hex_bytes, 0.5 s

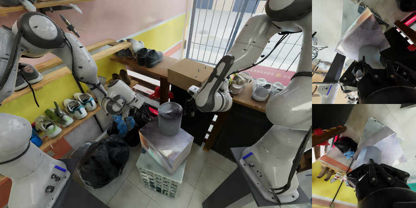R 174 666 605, -40 90 15, 6 19 -98, 0. L -47 678 590, 54 84 4, -8 0 100, 61. Camera 624, -2 69 73, 100 2 0

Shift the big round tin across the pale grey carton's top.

8007FD800800800800FEB800800800800800800507
